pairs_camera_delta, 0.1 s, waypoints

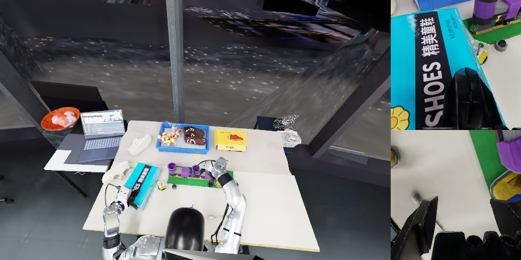R 91 280 934, -20 68 70, 46 -57 69, 57. L -299 319 897, 42 -28 86, 87 38 -31, 0. Camera 1019, 3 -67 -74

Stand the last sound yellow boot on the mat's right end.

R: position x=-29 y=+26 z=-21 rotation rx=-2.4 ry=-24.6 rz=-18.5 grip=+1 | L: position x=+0 y=+0 z=+0
